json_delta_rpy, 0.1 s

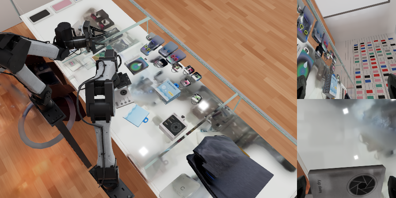R 309 78 28, 14 3 -99, 93 -33 13, 97. L 390 252 193, 89 -45 -12, 1 -23 97, 97. Camera -52 -538 1099, 35 38 -86, 73 -68 0

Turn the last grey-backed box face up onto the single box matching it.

{"right": {"position": {"x": 0.2, "y": 0.3, "z": 0.4}, "grip": 1.00}, "left": {"grip": 1.00}}
